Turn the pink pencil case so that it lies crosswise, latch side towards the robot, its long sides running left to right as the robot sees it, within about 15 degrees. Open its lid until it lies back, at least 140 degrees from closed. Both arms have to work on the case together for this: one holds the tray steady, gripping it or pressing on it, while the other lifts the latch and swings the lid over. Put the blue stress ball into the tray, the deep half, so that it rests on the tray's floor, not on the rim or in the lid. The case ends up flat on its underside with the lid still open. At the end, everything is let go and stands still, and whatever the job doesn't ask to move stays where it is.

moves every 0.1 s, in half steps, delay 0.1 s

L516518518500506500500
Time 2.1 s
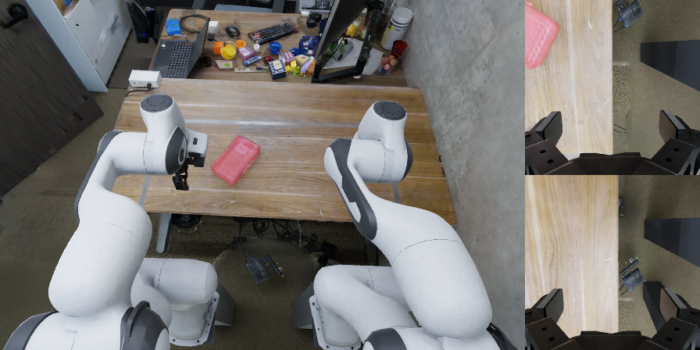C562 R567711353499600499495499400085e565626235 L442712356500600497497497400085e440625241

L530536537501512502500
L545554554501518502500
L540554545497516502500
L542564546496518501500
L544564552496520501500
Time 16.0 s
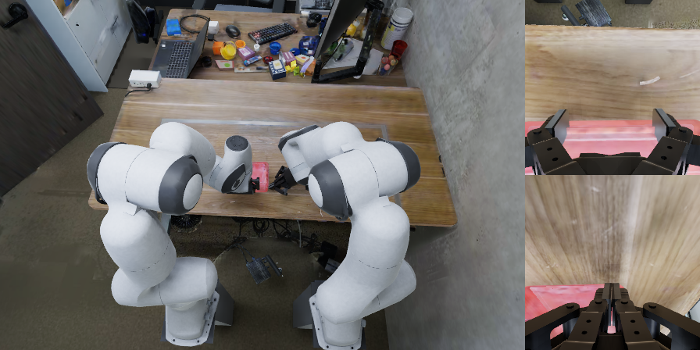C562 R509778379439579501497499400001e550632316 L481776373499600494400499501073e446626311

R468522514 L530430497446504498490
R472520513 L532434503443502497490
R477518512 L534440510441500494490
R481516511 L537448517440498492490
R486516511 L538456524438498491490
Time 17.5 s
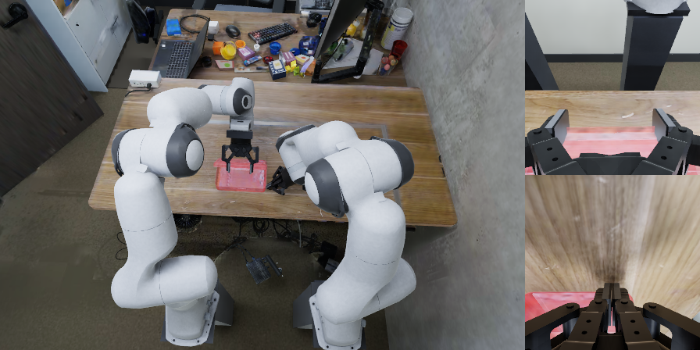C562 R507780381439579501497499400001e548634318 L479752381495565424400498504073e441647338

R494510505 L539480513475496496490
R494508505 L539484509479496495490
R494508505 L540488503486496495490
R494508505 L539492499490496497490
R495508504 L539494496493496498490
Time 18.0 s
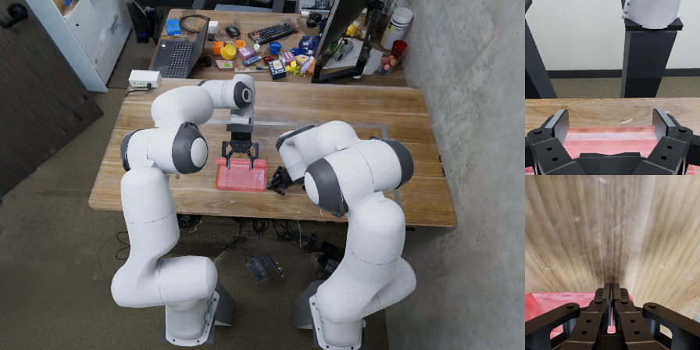C562 R507781381439579501497499400001e548634318 L479750384495558419400498505073e441653343

R495508504 L539494496495496496490
R494508502 L539494496495496496490
R494508502 L539494496495496496490
R494508502 L539494496495496496490
R524504499502500503526 L531496495495496496490
R552502496503498508526 L521496495495496496490
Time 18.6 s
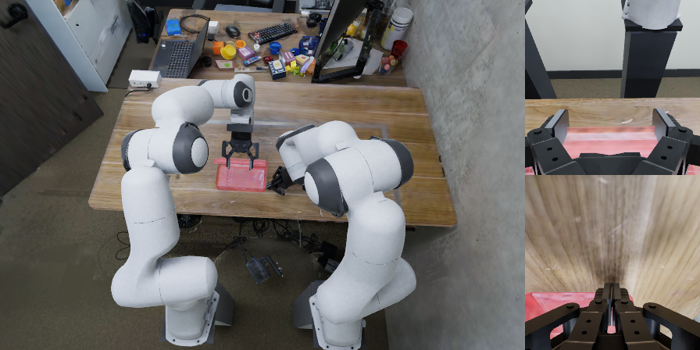C562 R507781381439579502497500400002e549634318 L479750384495558418400498505073e442654343

R561500495503500508526 L516498495495496496490
R555470480500500507512 L510496497496496498490
R539442462 L509496498
R522432452 L509496498
R491416447 L509496498
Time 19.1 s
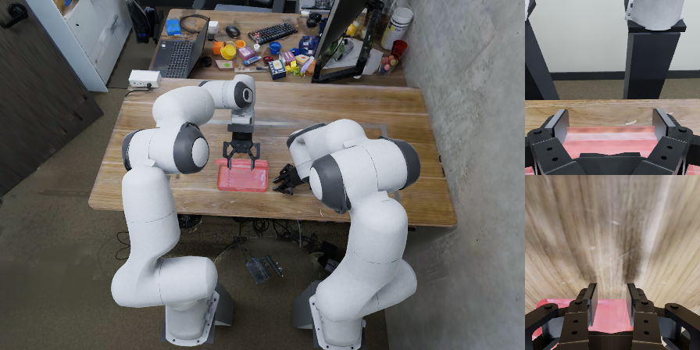C562 R513779382436577504496502400027e551633318 L480750383496557418400499504073e442654344

R470410445 L509496498
R473426450 L509496498
R460452455 L507496500
R458478464496498495500 L506496501
R462494468495500494500 L504496499
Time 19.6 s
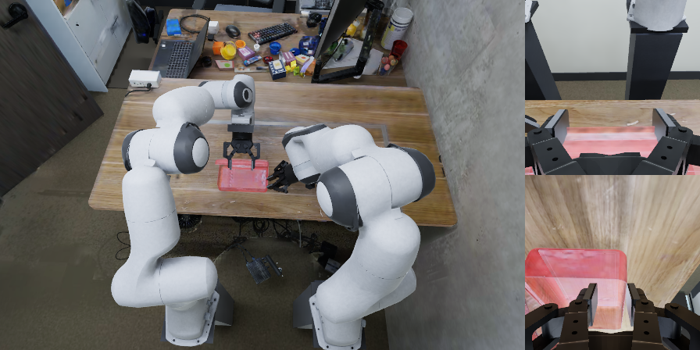C562 R506768379434575504497503400027e553627309 L480750383497557418400500503073e442654344

R469510475496502495500 L504496499
R475518483496504498500 L504496499
R484524489 L504496499
R495526494 L504496499
R502528499 L502496499
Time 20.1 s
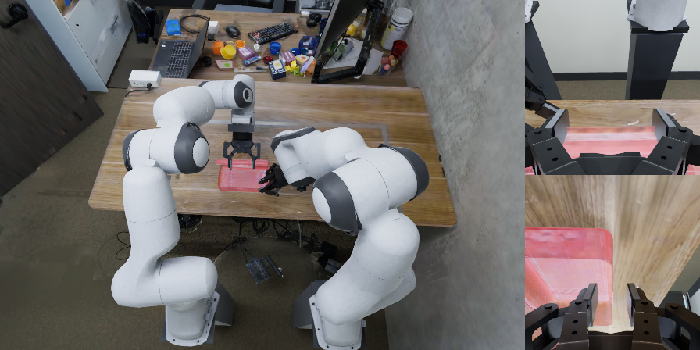C562 R498769375435576503498502400027e550627308 L481750383498557418400500503073e442654344

R504528502 L502496499
R504528502 L499496498
R506528501 L499496498
R504528499 L497496500
R504526499 L497496500
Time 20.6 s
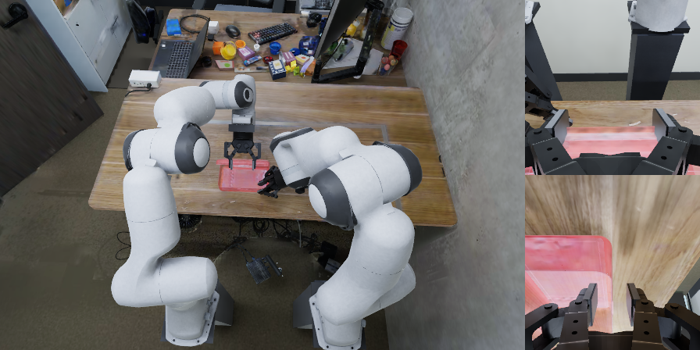C562 R498773375435576503497501400027e549629311 L481750383498556417400500503073e442654344

R506518501 L497496500
R506512501 L497496500
R506508501 L497496500
R507506500 L497496500
R507506500
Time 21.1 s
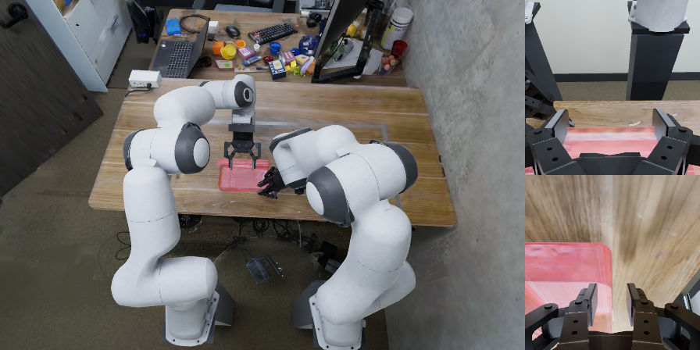C562 R497775375435576503497501400027e548630313 L481750383498556417400500503073e442654344

R507506500
R507506500
R507506500
R509506498
R506506498
R505504496
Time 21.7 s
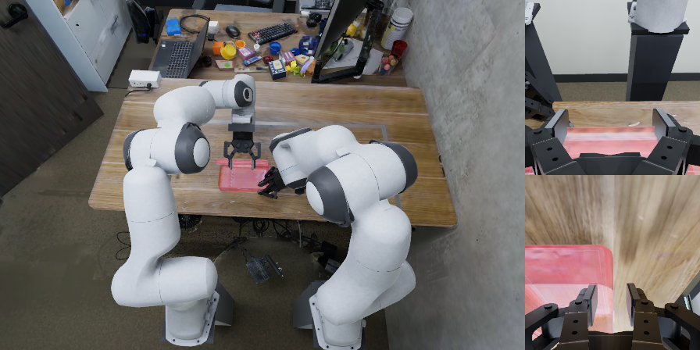C562 R498775376435576503497501400027e548630313 L481750383498556417400500503073e442654344

R503502498
R503502498
R503502498
R503502498
R503502498
R503502498
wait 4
R502498499500500500473 L499500498500500500514
R502498499500500500473 L499500498500500500512
R502498499500500500474 L499500498500500500512
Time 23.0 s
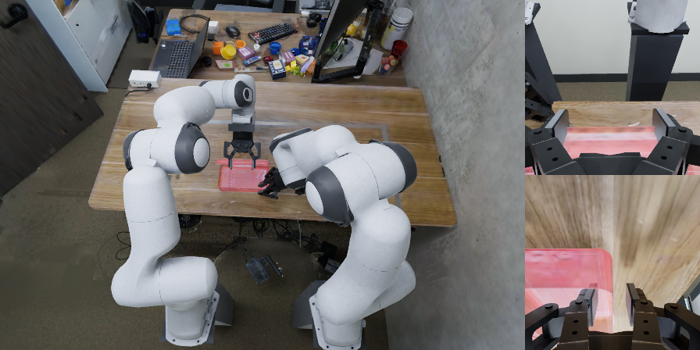C562 R498776376435576503497502400019e548630313 L481750383498556417400500503077e442654344

R502498499500500500490 L499500498500500500505
hold
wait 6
L501504502512500499500
L500506503524500499500
L500508503539500499500
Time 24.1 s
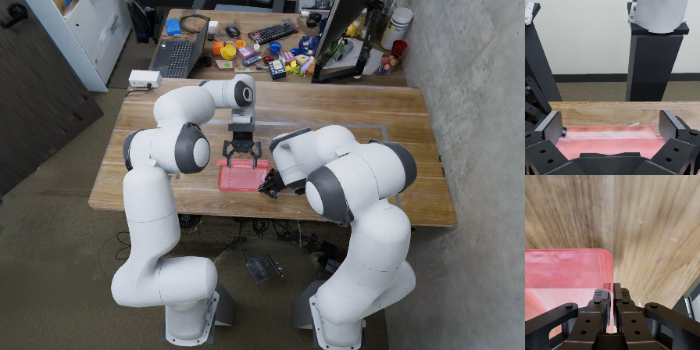C562 R498776376436576503497502400003e548630313 L481749384498557418400500503085e442653343

L499512498550502498500
R499500496 L496512495558502497500
R496502495 L494512492560504498500
R496502495 L492512496560506498500
R496502495 L493510500559506499500
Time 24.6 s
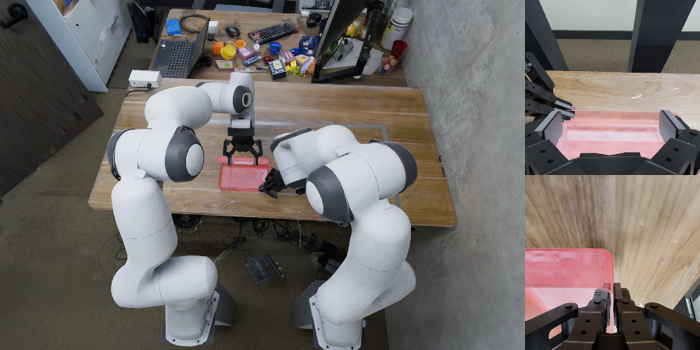C562 R499776376436576504496502400003e548630313 L482750386500578437400500500085e442640332

R496502495 L492504516556508499500
R496502495 L491500532553508501500
R496502495 L492496553543508501500
R496502495 L492496570533510501500
R498502497 L492502583518510501500
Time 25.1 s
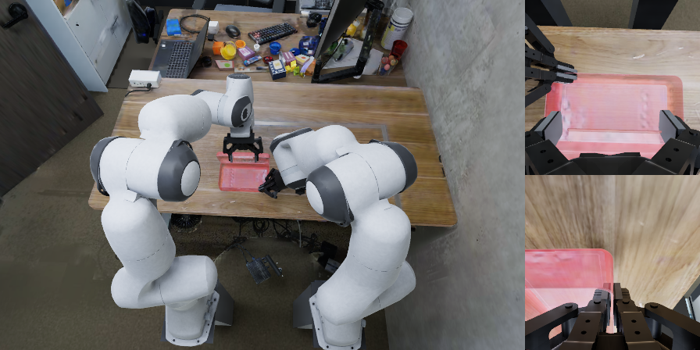C562 R498776376436576503497502400003e548630313 L483749393501594465400500499085e443630319

L493510595506508501500
L497514587498508501500
L502530593490506500500
L505546598486508501500
L509548590486508501500
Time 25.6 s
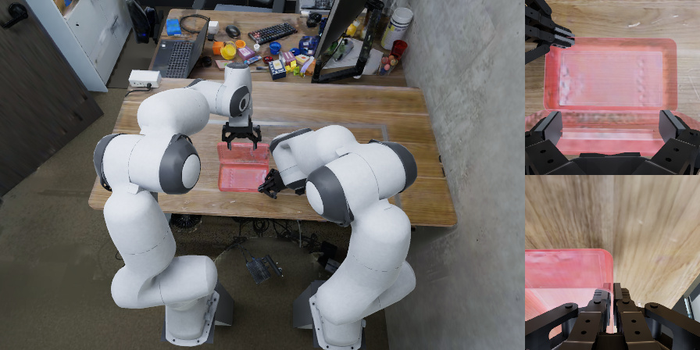C562 R498776376436576503497502400003e548630313 L481747405501595469400501500085e442634324

L510562592487508502500
L510570587487508502500
L508566578490508503500
L505566568492506503500
L505560558494506502500
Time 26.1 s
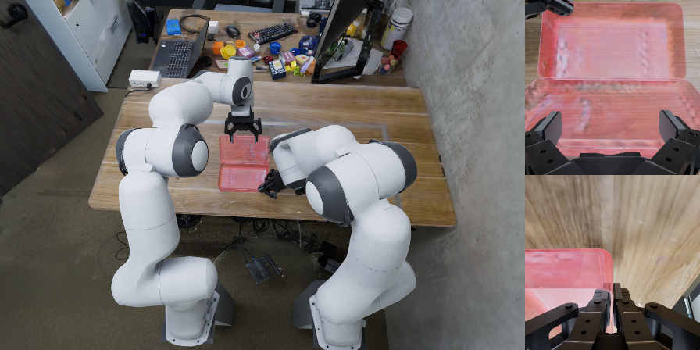C562 R498776376436576503497502400003e548630313 L482756418501592461400501500085e443648339

L503554548495508504500
L501546539497508502500
L501536532498508504500
L500532527500508503500
L498528524500508503500
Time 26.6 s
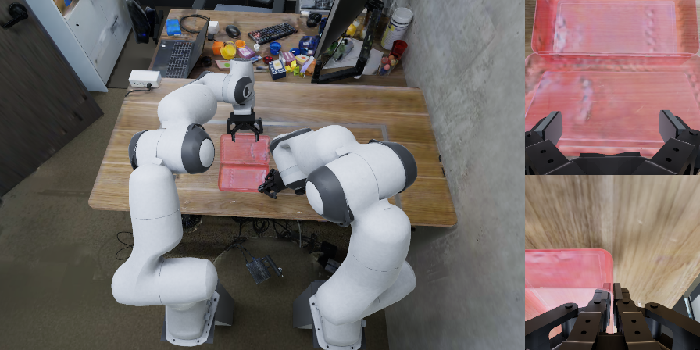C562 R498776376435576503497502400003e548630313 L482764424502591459400501499085e444658346

L498528521501508504500
L497530520501510504500
L499532518501510504500
L497528517500510503500
L498524514500508503500
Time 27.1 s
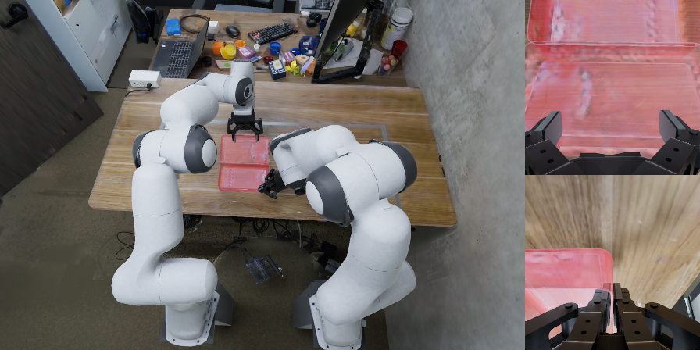C562 R498776375435576503497502400003e548630313 L483767426501591459400501499085e445661348

L497518512500508503500
L497516512501508502500
L497512512502510503500
L496512511502510503500
L497512510502510503500
L497512510501510502500
L497512510501508502500
L497512510501508502500
L497512510501508502500
L497512510501508502500
L497512510501508502500
L497512510501508502500
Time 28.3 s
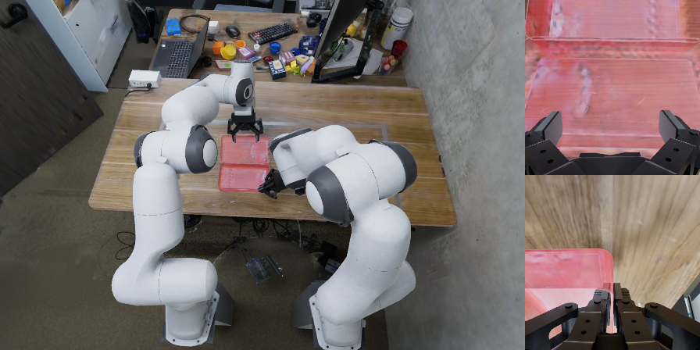C562 R498776375435576503497502400003e548630313 L482768427501591459400501500085e445663349

L499510508500506503500
L501508504
L500504503
hold
hold
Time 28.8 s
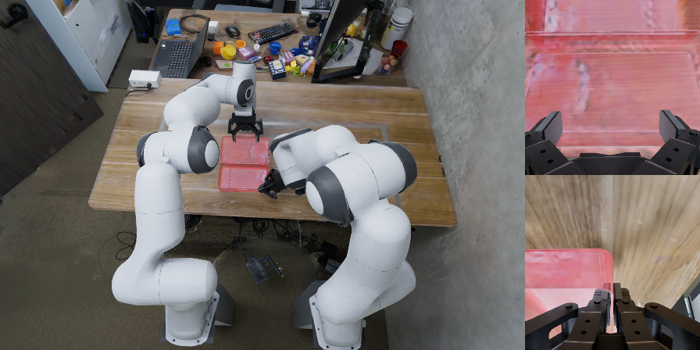C562 R498776375435576503497502400003e548630313 L482770427499591459400500502085e446664349

hold
hold
hold
hold
hold
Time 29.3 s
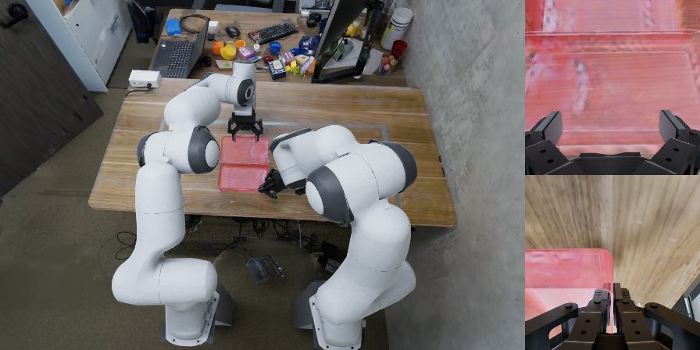C562 R498776375435576503497502400003e548630313 L482769428499591459400500502085e446664349

hold
R502500499499500498524 L490474493507500500500
R502500499499500498524 L478446484516500498500
R502500499499500498524 L471426477522500499500
R510470503502500499511 L442428461522500499500
R515436507 L418440449520500500500
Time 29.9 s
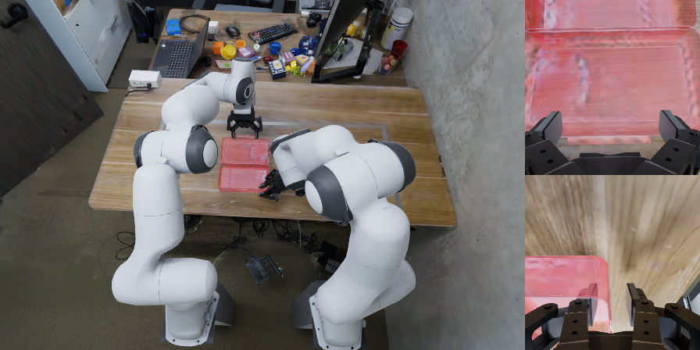C562 R499777374436577502497500400027e548631313 L481765430499593465400500503085e445660347

R520414507503498498500 L411460444516500501500
R536404501501500494500 L405482441514500499500
R547400493501500492500 L403496442512500499500
R558404487502500489500 L401502446512498499500
R547424486501502492500 L428502453510498500500
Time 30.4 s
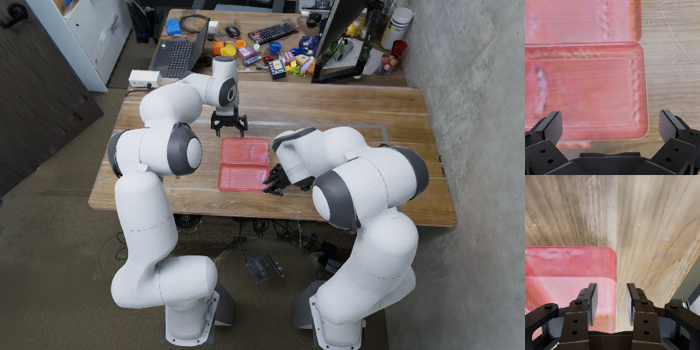C562 R504769376439579502498501400027e551627308 L465759426499596473400500504085e438646338

R554432485501502487500 L428498456510498500500
R563438484501502484500 L426496457513500501500
R574436485500502480500 L414496457513500501500
R556444489502502486500 L432494458510498500500
R559440489502502486500 L425494456510498500500
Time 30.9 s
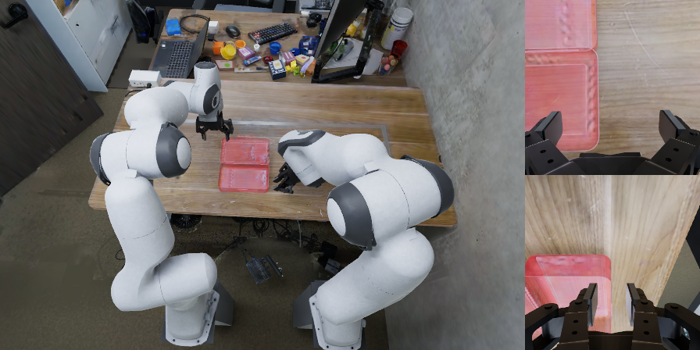C562 R514762374446584501498500400027e557622298 L451760423499598478400500504085e434641333

R563440488504502485500 L422494455513498501500
R572438487503502480500 L412496455513498501500
R556444489503504488500 L434496457510498500500
R546448488504504489500 L430494455510498500500
R539454489503502490500 L428496456512498499500
